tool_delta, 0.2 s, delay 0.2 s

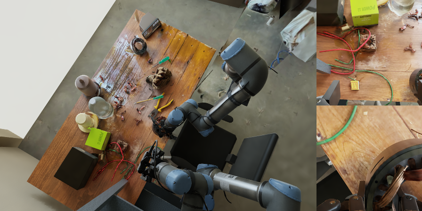R 29 1389 132, -19 96 -19, -46 8 88, 33. L -66 1015 -32, -44 87 21, 43 0 90, 88. Camera 1440, -1 98 22, 100 1 0

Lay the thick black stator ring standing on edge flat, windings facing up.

R497498511499472500467
